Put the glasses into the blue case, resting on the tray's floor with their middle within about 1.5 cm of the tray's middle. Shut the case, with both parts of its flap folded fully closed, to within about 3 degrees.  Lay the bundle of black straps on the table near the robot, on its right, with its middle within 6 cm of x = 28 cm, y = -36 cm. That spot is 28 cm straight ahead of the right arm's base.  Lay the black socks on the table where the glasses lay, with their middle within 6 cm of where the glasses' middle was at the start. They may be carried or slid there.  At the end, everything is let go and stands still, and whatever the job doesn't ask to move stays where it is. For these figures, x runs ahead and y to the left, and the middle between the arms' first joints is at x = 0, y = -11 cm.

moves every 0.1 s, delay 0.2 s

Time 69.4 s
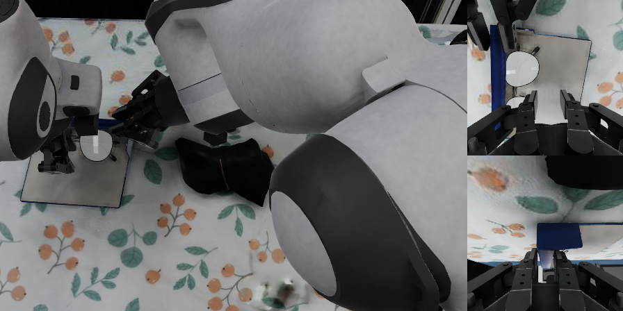C562 R451702371421561506492500400021e528581291 L433700354500600500504500400030e434554275

R502500503
hold
L500502500
L500503500
L500503501
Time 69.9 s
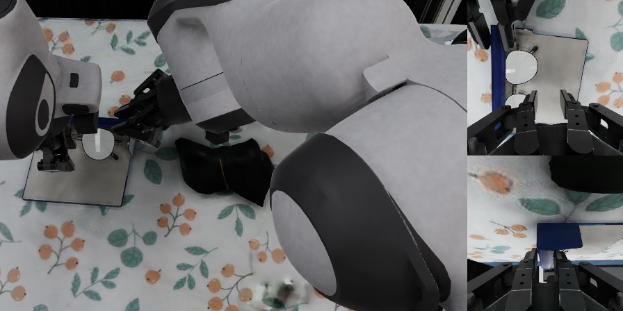C562 R451702371421561507492500400021e529581291 L434698354500600500504500400030e434553273

L500502501
L500502502
L500502502
L500502502
L500502502
L499506508500500500478
L499510515500500500478
L499510515500500500478
L498514517500500500492
L498517516
L498515514
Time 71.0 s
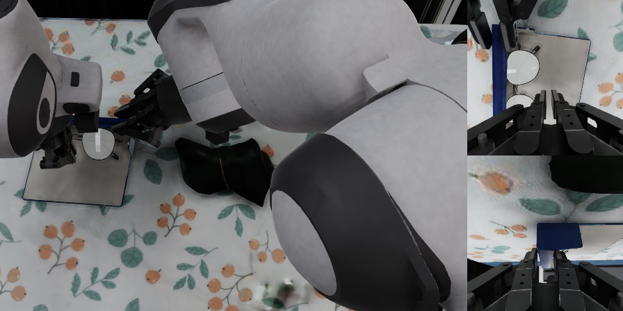C562 R452702371421561507491500400021e529581291 L434699355500600500504500400008e434554275

L498516512
L498515510
L498514509
L498514509
L498513509
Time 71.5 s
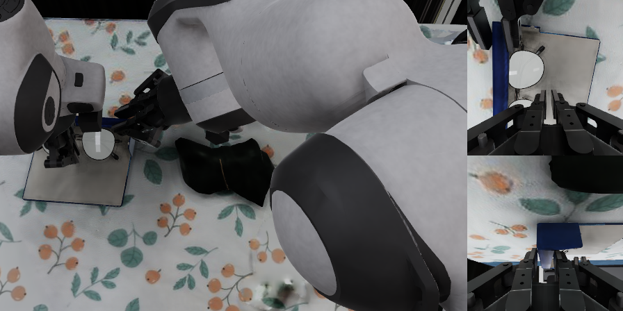C562 R452702371421561507491500400021e529581291 L434703357501600499504499400008e434556279

L498514509
L498512509
L498509509
L498506509
L498504509
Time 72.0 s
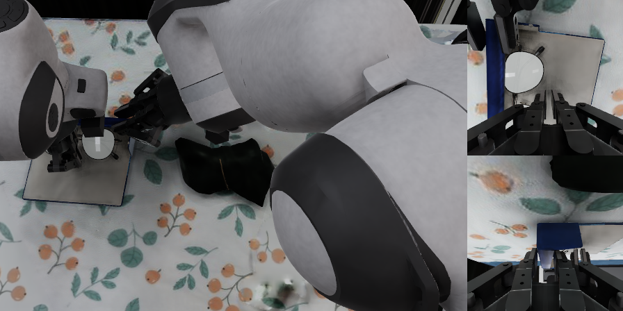C562 R451702371421561507492500400021e529581291 L434707357501600498504498400008e433558282

L498503509
L498503507
L498504504
L498503502
L499502501
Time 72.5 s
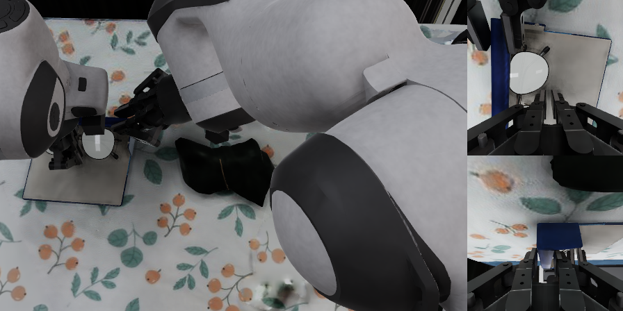C562 R451701371421561507492500400021e529581291 L434707359501600500505500400008e433559283

L499500500
hold
L500498499
L500498499
L500498499
L500498499
L500498499
L500498499
L500498499
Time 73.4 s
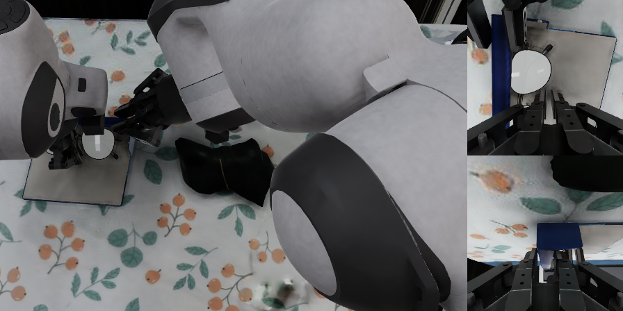C562 R451701371421561507492500400021e529581291 L433708359501600500505500400008e433560284

L500498499
L500498499
L502498500
L504498500
L506498501
L507498502
L506498502
L504498501
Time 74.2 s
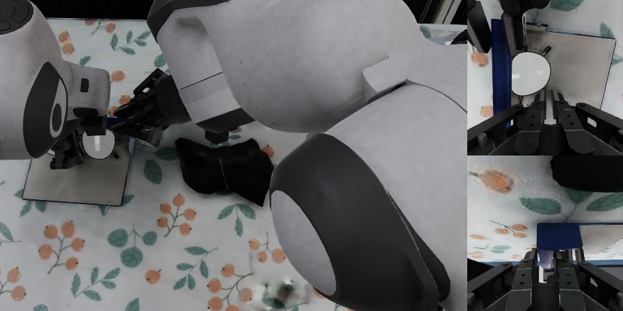C562 R451702371421561507492500400021e528581291 L434708360500600500503500400008e434560284

L502499500
hold
L501499500500497500500
L501499500500497500527
L501499500500497500527
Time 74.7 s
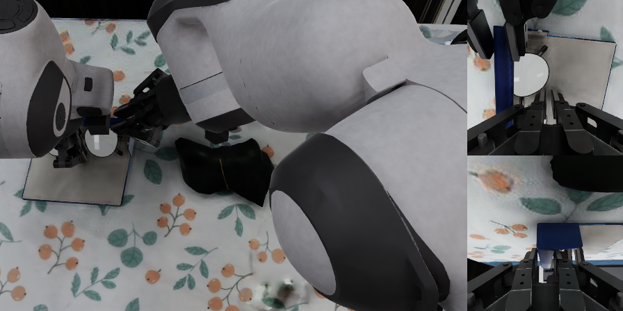C562 R451702371421561507492500400021e528581291 L435708360500600500502500400008e434560284

L501499500500498500526
L501499500500499500515
hold
hold
hold
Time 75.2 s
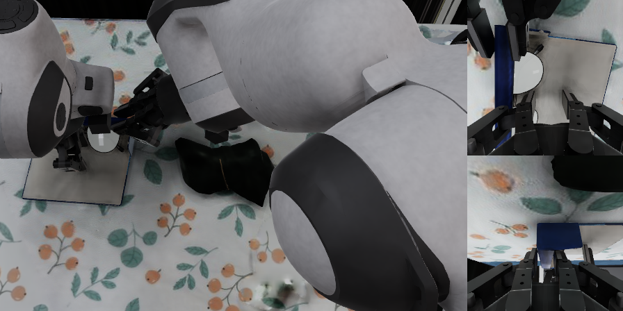C562 R451702372421561507492500400021e528581291 L435708360500600500505500400035e434560284

hold
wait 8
L500500499500500500473
L500500499500500500473
L500500499500500500474
L500500499499500500487
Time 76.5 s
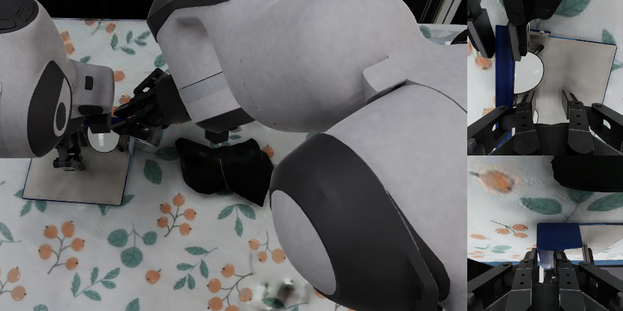C562 R451702372421561507491500400021e528581291 L435708360500600500505500400027e434560284

hold
L500501498
L500500500
hold
hold
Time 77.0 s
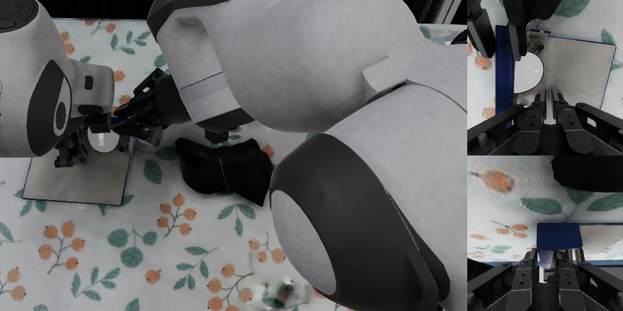C562 R451702372421561507491500400021e528581291 L435708360500600500505500400007e434560284

hold
L500495496
L500491492
L499485488
L499480483
L499476479
L499473478
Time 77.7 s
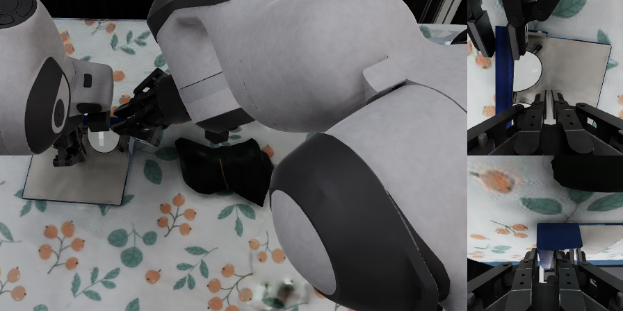C562 R451702372421561507491500400021e528581291 L435706359500600499505499400007e434558282

L499480482
L499487487
L499495491
L500501493
L500503495
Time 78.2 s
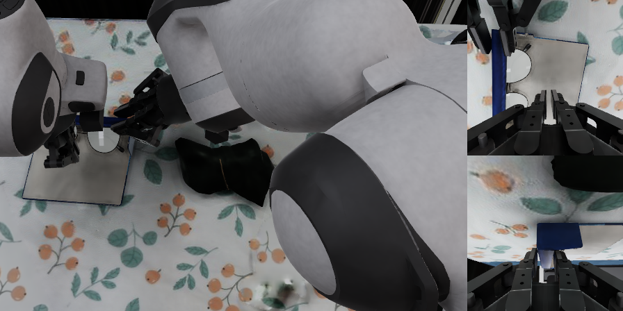C562 R451702372421561507491500400021e528581291 L435698355499600500505500400007e435553274

L500503496
L500502497
L499501499
hold
hold
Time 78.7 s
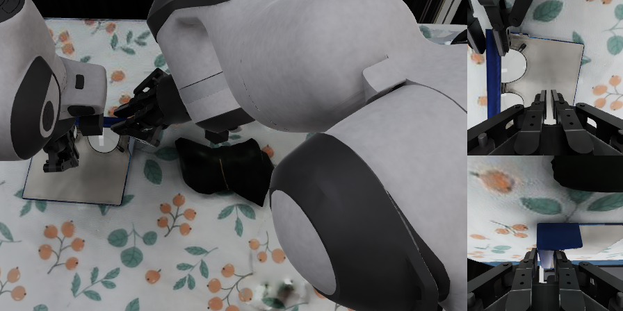C562 R451702372421561507491500400021e528581291 L435698353499600499505499400007e435553273

hold
hold
hold
hold
hold
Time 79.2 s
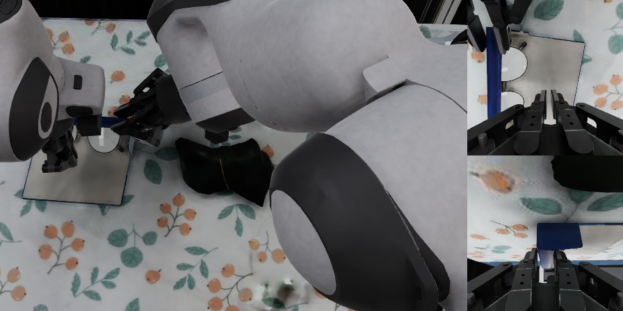C562 R451702372421561507491500400021e528581291 L435698353500600499505499400007e434553273

hold
hold
hold
R500498499 L499498495505502500540
R500496499 L497497491510503500540
R500493499499500500490 L494494482516505500540
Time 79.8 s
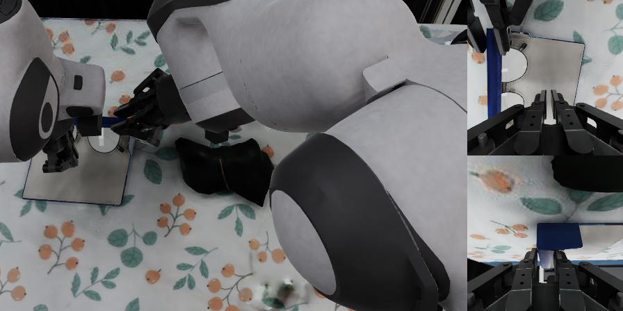C562 R451702372421561507491500400021e529581291 L435698353500600500505500400008e434553273

R500491499498500500490 L492491473519506500540
R500491499495500501490 L490488468521507500529
R500491500492500501490 L490487466522508501517
R500490501490500502490 L491491471520507501506
R500490503489500502490 L492495477519507501500e466502496
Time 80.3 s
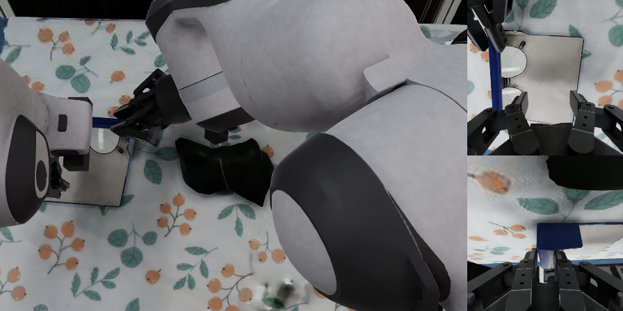C562 R451702371422562505491496400021e529581291 L433697349502597523499523403057e433550268

R499491506493500502490 L494507486514505500500e466510513
R499492508497500501490 L499520491508504499500
R499494508 L507531500502503497500
R498495507 L514536509500503496500
R498495507 L514531516500502496500
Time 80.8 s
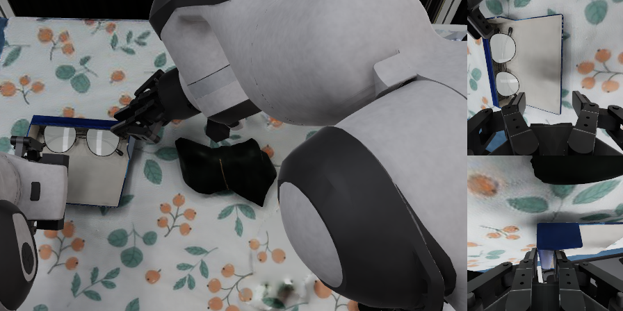C562 R452700370421561498491486401021e530581292 L426696339500591541492541409060e425550266

R498495507 L512525520500501497500
R498496506 L510519524
R498498505 L509514525
R498500502 L508511525
R498502500 L508511524
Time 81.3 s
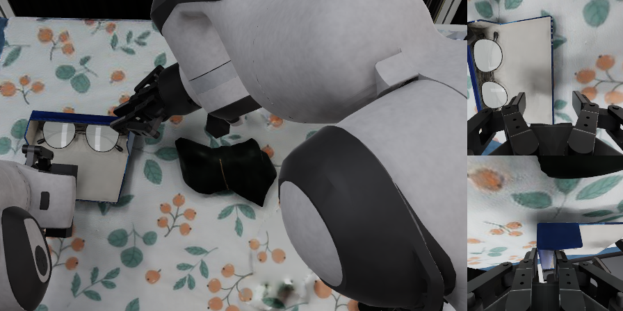C562 R452699371421561498491486401021e530581292 L428702341502591541491541409060e420555274

R498502499 L508512523
R499502499 L508513522
L508514518498500498500
L508514514497500498500
L508510511497501498500
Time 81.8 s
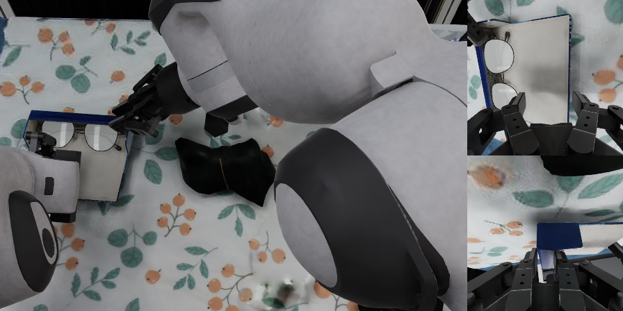C562 R451699371421561498492486401021e529581292 L428702346502590543491543410060e421556277

L508506510498501498500
L507502510498501498500
L507499510
L507496510
L507493510
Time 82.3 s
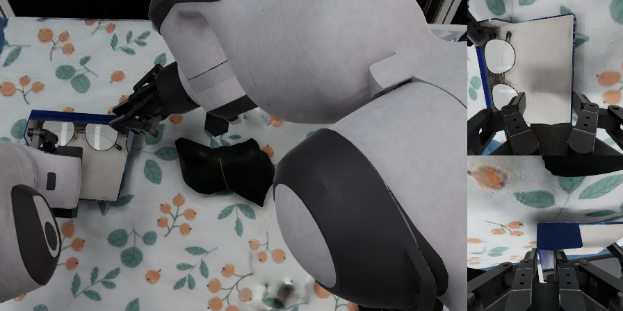C562 R451699372421561498492486401021e529581292 L429703347502591542492542410060e421557277

L507493510
L507491510
L507489510
L507491509
R499500498 L506493509
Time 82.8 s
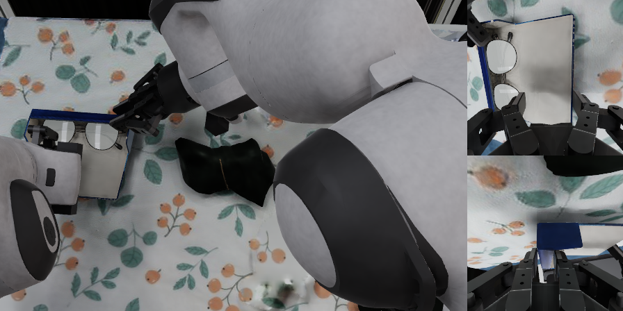C562 R451699372421561498491486401021e529581292 L429702348502591541491541409060e422556276

R499500498 L506495508
R499500498 L506496508
R499500498 L506496508
R499500498 L506497508
R499500498 L506497508
R499500498 L506497507
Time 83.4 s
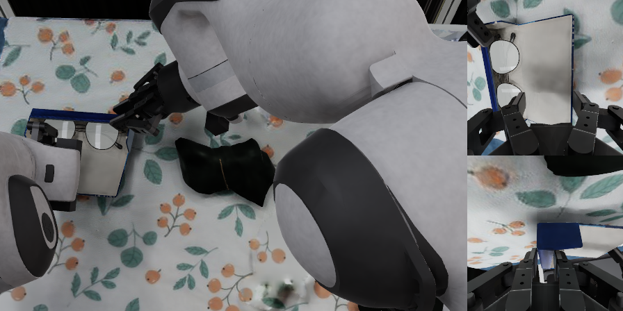C562 R451699372421561499491486401021e529581292 L429700348502591541490541409060e423555274

R499500498 L505498506
R499500497 L504500504
L502502501
R503500501 L500503497
R504499503 L500504496
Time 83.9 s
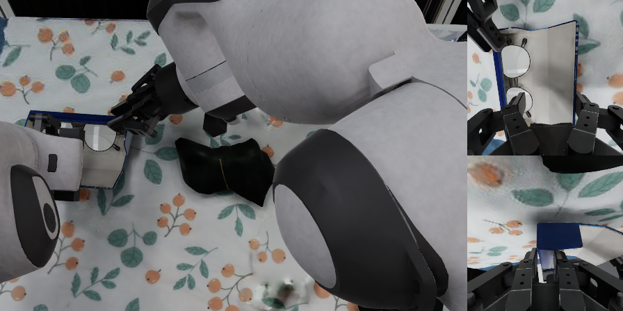C562 R450699371421561498492486401021e529581292 L431699351504591541492541409060e423554274

R504499503 L499504496
R504499503 L498504496
R504499503 L498504496
R503499503 L499503497
R502499502 L500503497
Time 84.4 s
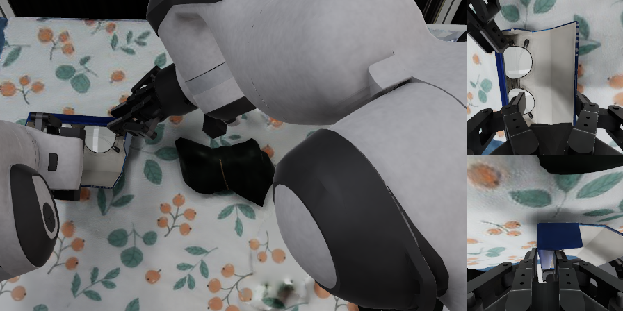C562 R451700371421561498492486401021e529581292 L431699351504591541492541409060e423554274

L501502499
hold
hold
hold
hold
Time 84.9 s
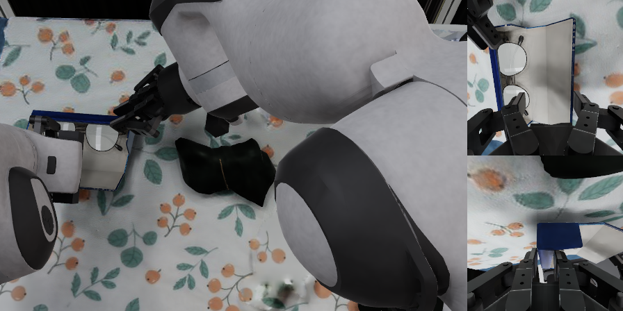C562 R451700371421561498491486401021e529581292 L431699350504591540491540409060e423554274

hold
hold
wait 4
L499497500500500500460
L499495499500500500460
L499495499500500500460
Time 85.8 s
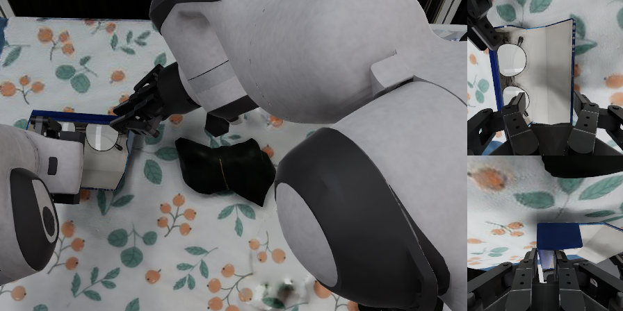C562 R451699371421561498491486401021e529581292 L431700350504591541491541409060e423554274

L499495499500500500460
L499495499500500500468
L498495499500500500480
R499500498501500501490 L498494499499500500493
R499500498502500500490 L498494499
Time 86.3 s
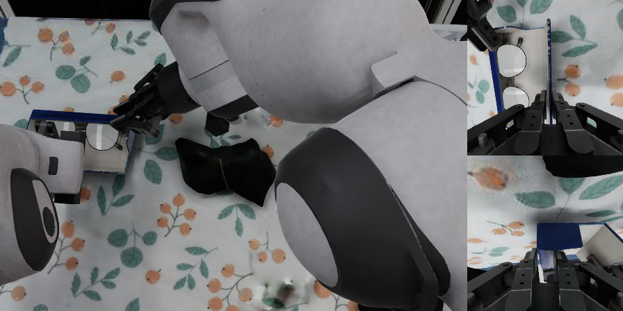C562 R451699372421561499491486401021e529581292 L431699350504591541491541409005e423554274

R499500497503500500490 L498492499497500501500
R500501497505500500490 L499491500495500501500
R501501497506501500490 L500489503493500501496
R501502497506501499490 L501489505491500501496
R503502498506501498490 L502489509489500502496
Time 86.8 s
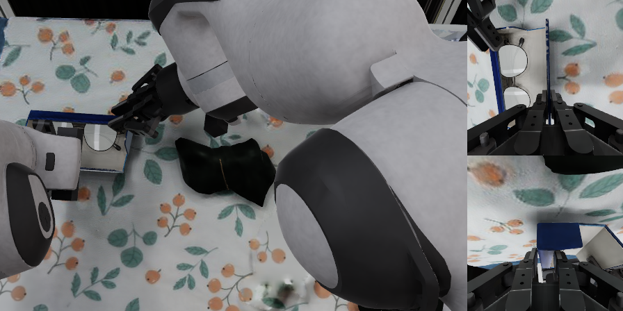C562 R451699371420560499492489401021e529581292 L430698350504592538492539408004e425553272

R504503498506501498490 L503488512488500502496
R505504499506501498490 L504488515487500501496
R506505499506501498490 L505488518487500501496
R505506499505502498490 L505492519487500501496
R504506499505502498490 L503496519486501501496
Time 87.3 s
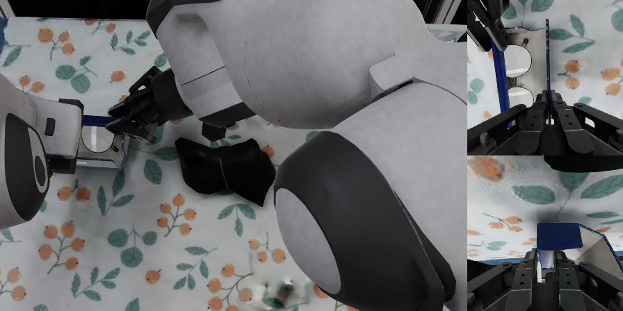C562 R450699370420560503493495400021e529580291 L430695352502597524492524403004e433550268

R504506500504502498490 L503500518485501501496
R505507502503502497490 L504503519486501501496
R506509503502502497490 L505505518489501501496
R507511503501502497490 L505508518491501501496
R506511502501502497490 L505509517492501501496
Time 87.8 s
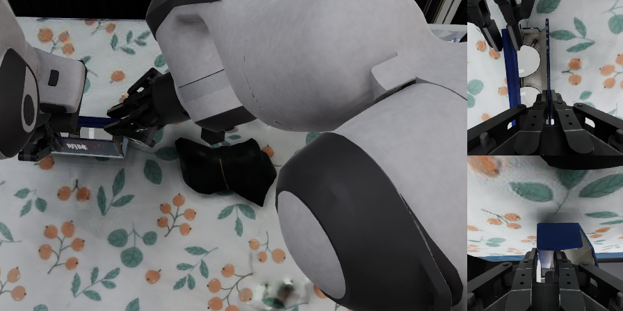C562 R449698369420559505493498400021e529579290 L430691357501600507492507401004e435551269

R505511501501502497490 L504509516492501501496
R504511501 L503509516494501501496
R503511501 L502509516495500501496
R503510500 L502509514497500501496
R502510500 L501509513
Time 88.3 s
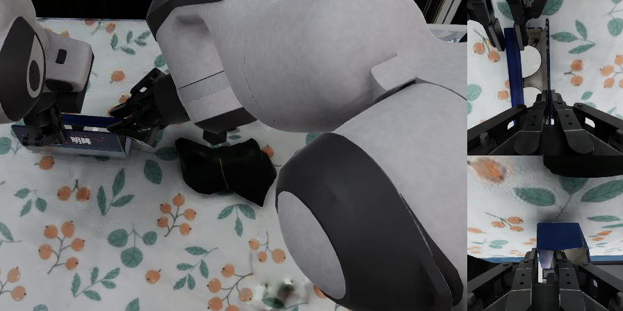C562 R451699370421560507491500400021e529579290 L431692360501600497491497400004e435553273

R502509500 L501508511
R501509501 L501508510
R501508501 L500507509
R501508501 L500507509
R501507501 L500506510
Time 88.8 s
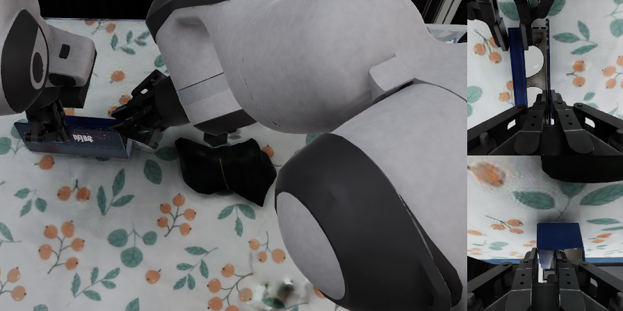C562 R451700370421561507491500400021e529579290 L432693361501600495491495401004e435554275

R501505502 L500505509
R500503502 L499503508
R499501502 L498501506
L498501505
L498500503
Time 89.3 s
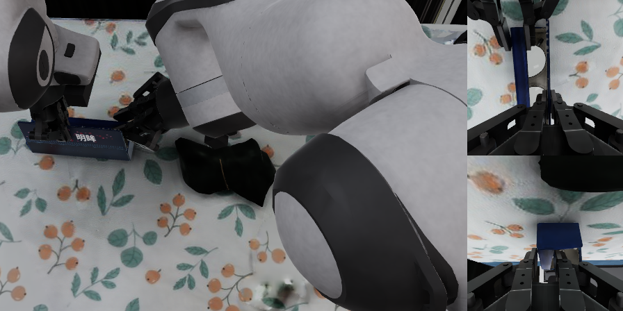C562 R451702370422562508490500400021e529580290 L432694362500600494490494401004e436555277

L499500502
L499500502
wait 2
R500501498
R500501498
R500501498
R500501498
R500501498
R500501498499499501514 L499502501
R500501498499499501508 L499503501
R500501498499499501508 L499503501
